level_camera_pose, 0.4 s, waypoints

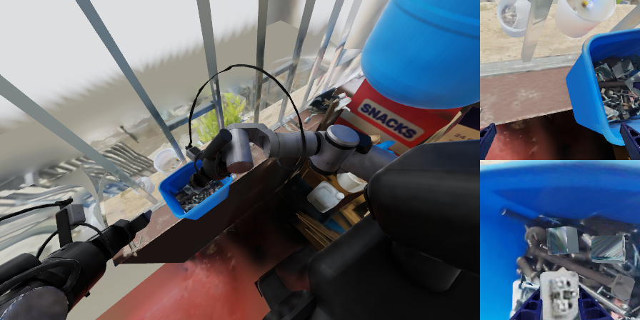R -165 599 243, -60 80 -1, 56 42 72, 27. L -299 489 95, -6 76 65, 86 -29 43, 103. Camera 733, -1 86 51, 100 1 0
R459650311440580499556542572027 L425622274494576565586471543103

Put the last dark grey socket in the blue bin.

R457653311440580500556542572000 L425622274494576565586471542103
